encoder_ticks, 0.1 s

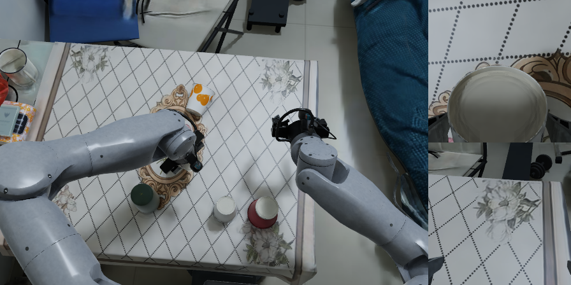R joints -53 -43 33 -113 90 26 -59, 514 -140 183, 76 4 -65, 5 -100 0, 81. L joints -3 -46 31 -100 -4 14 -53, 402 148 93, 10 -9 -99, -75 65 -13, 60. Camera 92 44 1095, 34 3 -94, 8 -100 0
1444,1564,2424,768,3067,2349,1372,81,2017,1525,2398,906,1998,2203,1448,60

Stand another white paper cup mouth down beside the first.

1444,1564,2424,768,3067,2349,1372,83,2032,1572,2376,907,1932,2143,1452,54
